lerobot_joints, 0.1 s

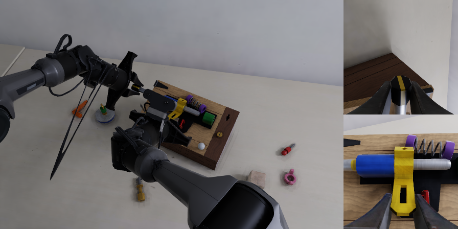R joints 57 130 -96 -62 61 109, 409 21 125, 78 -23 -58, -31 -95 -4, 22. L joints -10 120 -89 -33 37 -57, 502 142 124, 45 -41 -79, 78 -24 57, 20. Camera 9 -63 697, 59 12 -80, 20 -98 0
{"right_j1.pos": 57.5, "right_j2.pos": 130.3, "right_j3.pos": -96.1, "right_j4.pos": -62.1, "right_j5.pos": 61.2, "right_j6.pos": 109.2, "right_grip.pos": 22, "left_j1.pos": -9.7, "left_j2.pos": 120.2, "left_j3.pos": -89.4, "left_j4.pos": -32.7, "left_j5.pos": 36.7, "left_j6.pos": -56.5, "left_grip.pos": 20}

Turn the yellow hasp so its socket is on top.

{"right_j1.pos": 57.8, "right_j2.pos": 132.4, "right_j3.pos": -93.9, "right_j4.pos": -64.8, "right_j5.pos": 59.3, "right_j6.pos": 112.0, "right_grip.pos": 18, "left_j1.pos": -8.5, "left_j2.pos": 120.8, "left_j3.pos": -90.5, "left_j4.pos": -32.6, "left_j5.pos": 37.8, "left_j6.pos": -55.7, "left_grip.pos": 0}
